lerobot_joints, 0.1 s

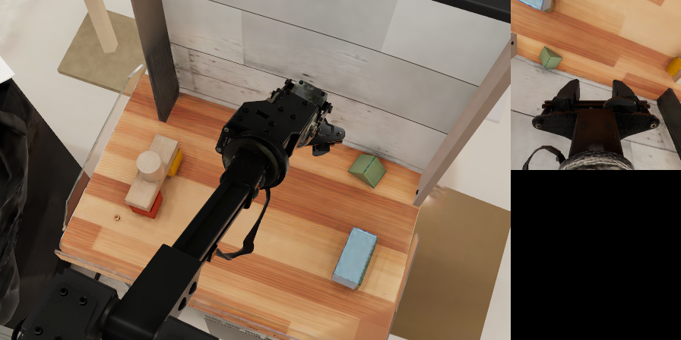R joints -5 11 18 6 47 -30, 354 -34 112, 26 3 -97, -33 94 -6, 44. Camera 69 -92 782, 34 12 -93, 34 -94 0
{"j1.pos": -5.2, "j2.pos": 10.6, "j3.pos": 17.9, "j4.pos": 6.3, "j5.pos": 46.7, "j6.pos": -30.4, "grip.pos": 79}

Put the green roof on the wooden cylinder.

{"j1.pos": -10.0, "j2.pos": 12.7, "j3.pos": 16.7, "j4.pos": 8.1, "j5.pos": 44.4, "j6.pos": -30.0, "grip.pos": 79}
